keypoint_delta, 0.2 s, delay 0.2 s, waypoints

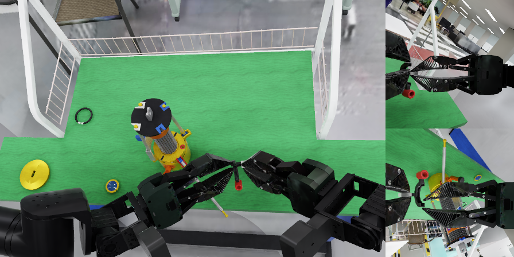R -8 697 218, -73 49 49, -14 -80 59, 7. L -45 679 212, 85 23 48, 14 78 -62, 14. Camera 874, -15 91 39, 99 16 0

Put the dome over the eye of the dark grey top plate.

R505534498473465489474473476 L459492478500504499499498505
